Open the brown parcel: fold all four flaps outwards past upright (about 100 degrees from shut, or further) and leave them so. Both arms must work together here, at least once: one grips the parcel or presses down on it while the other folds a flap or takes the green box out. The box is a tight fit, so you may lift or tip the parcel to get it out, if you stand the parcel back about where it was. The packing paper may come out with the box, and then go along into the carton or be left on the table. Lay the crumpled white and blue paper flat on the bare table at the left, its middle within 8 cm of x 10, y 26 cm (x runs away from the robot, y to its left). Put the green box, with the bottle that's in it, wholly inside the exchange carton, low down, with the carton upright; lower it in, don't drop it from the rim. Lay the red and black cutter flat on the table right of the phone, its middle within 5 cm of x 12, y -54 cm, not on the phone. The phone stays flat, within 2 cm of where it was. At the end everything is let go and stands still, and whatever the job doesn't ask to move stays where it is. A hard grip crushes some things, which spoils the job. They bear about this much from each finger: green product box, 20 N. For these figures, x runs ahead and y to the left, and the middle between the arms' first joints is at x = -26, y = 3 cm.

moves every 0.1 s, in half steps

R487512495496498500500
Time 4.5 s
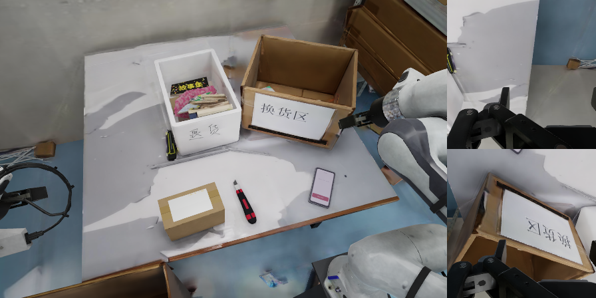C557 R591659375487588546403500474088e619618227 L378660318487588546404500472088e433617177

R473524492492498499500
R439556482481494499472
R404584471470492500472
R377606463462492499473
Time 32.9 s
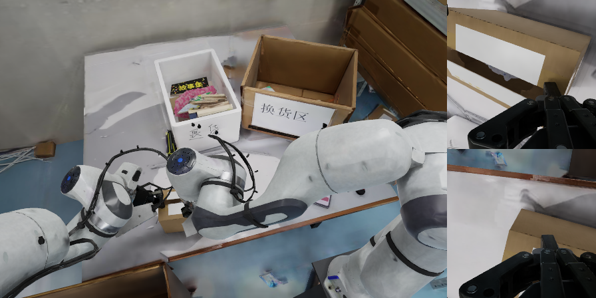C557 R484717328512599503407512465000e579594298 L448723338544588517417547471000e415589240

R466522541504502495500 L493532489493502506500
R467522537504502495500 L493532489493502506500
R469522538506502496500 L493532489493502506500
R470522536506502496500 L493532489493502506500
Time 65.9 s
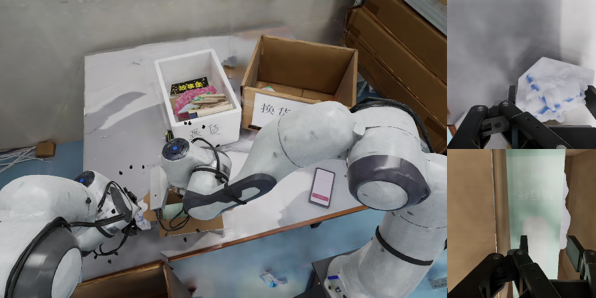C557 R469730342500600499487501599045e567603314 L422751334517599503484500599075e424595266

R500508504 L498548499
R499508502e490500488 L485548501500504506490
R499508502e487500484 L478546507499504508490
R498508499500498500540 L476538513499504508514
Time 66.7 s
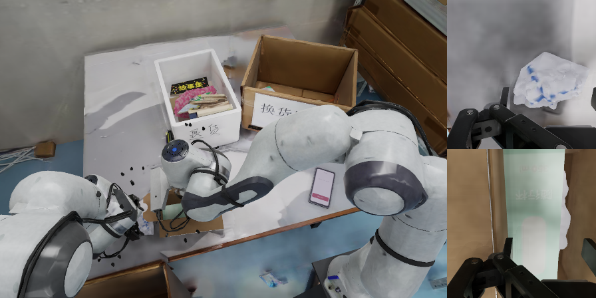C557 R470731342501600499486501599075e566603312 L423755333518598502485500599088e426597270

R499498504499500502513 L481524510500504506500
R499498504500500500513 L484524509500504506500
R497498501500500500513 L487520506498502506500
R498498499500500500513 L492512504
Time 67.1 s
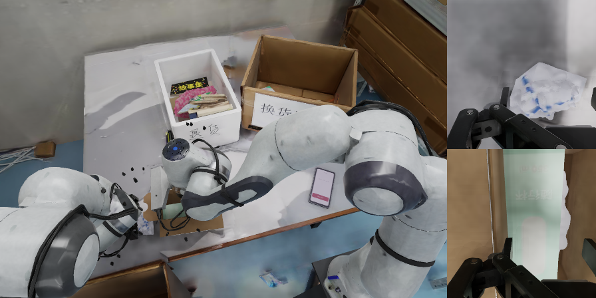C557 R470731342500600499486501599076e566603312 L421758334515599502486500599088e427598273

R498498499500500500513 L497504501
R498498499500500500513
R498498499500500500513 L503494499
R498498499500500500513 L501496498
R498498499500500500513 L501496498
R498498499500500500513 L501496498
R500498500500500500513 L501496498
R500498500500500500513 L501496498
R500498500500500500513 L501496498
R500500500500500500513 L501496498
R500500500500500500513 L501496498
R500500500500500500513 L501496498
R500500500500500500513 L501496498
R500500500500500500513 L501496498
R500500500500500500513 L501496496
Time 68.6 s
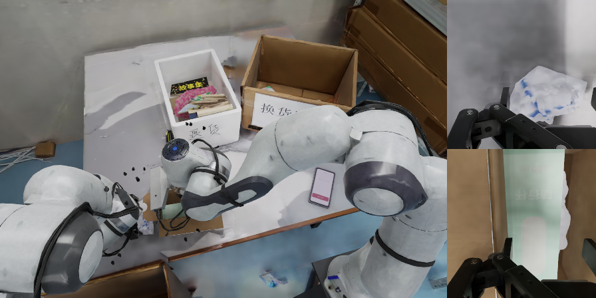C557 R469731342500600499486501599076e566603312 L421759335515599502486500599088e427599274

R500500500500500500513 L501496496
R500500500500500500513 L501496496
R500500500500500500513 L501496496
R500500500500500500513 L501496496
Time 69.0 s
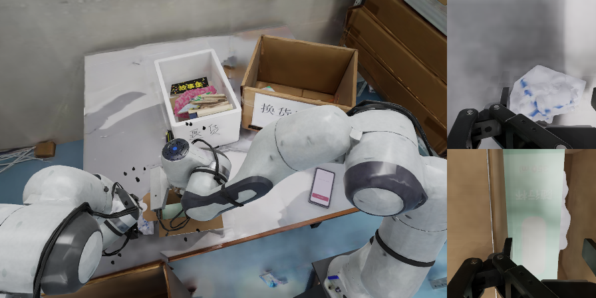C557 R469731342500600499486501599076e566603312 L421758335515599502486500599088e427599274

R500500500500500500513 L501498496
R500500500500500500513 L501498496
R500500500500500500513
R500500500500500500513
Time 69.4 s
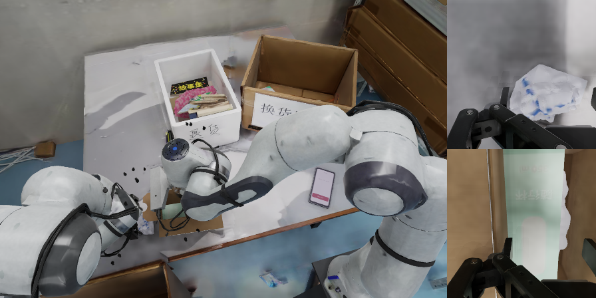C557 R469731342500600499486501599076e566603312 L421758335515599502486500599088e427599273

R500500500500500500513
R500500500500500500513
R500500500500500500513
R500490500500500500513 L496476499
R500480500500500500513 L490450498
R503470499494500493513 L473432492
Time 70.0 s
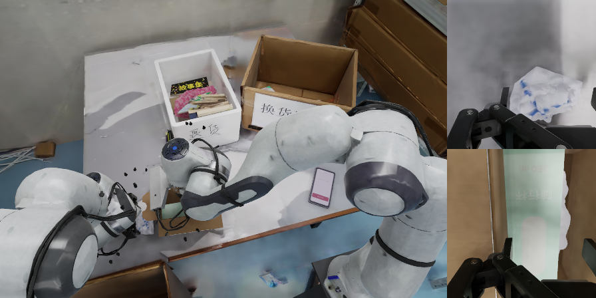C557 R469730342500600499486501599076e566603312 L419755335512599501487500599088e425597271

R505464498487500484513 L459422485
R505462498480500478513 L449420477501500492500
R499472502483500483513e478516509 L459438478501500492500
R495482502481500482513e468524516 L459436478501498492500
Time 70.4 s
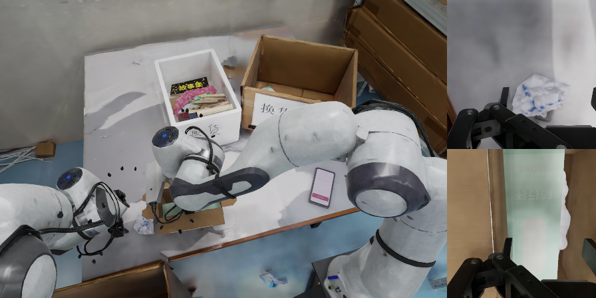C557 R471723341509599492486509599076e566603312 L411745333513599502487500599088e416592259

R492494504478500479513 L454434481
R493498502476500474513 L445426482
R485508505480500480513 L455436488
R483512506480500480513 L456430486
